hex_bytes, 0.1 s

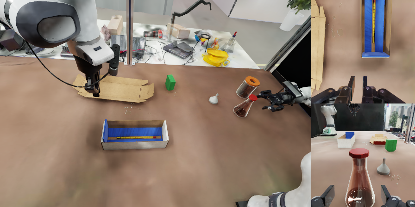R 706 616 593, -96 26 -11, -11 0 99, 81. L -166 438 401, 0 100 -1, 9 -1 -100, 18. Camera 717, 10 76 64, 99 -13 0

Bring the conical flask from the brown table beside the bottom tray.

7FB7FD87580080080012D800800800800800800CBB
